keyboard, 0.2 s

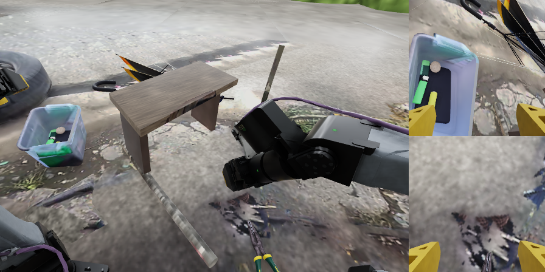R 110 371 306, -20 82 54, 93 -1 37, 60. L -502 276 479, 2 52 85, 84 -47 27, 62. Camera 556, 3 65 76, 100 -4 0

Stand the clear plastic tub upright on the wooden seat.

R> r1 L> a23 f9 w11 k1 q1 j6 x2
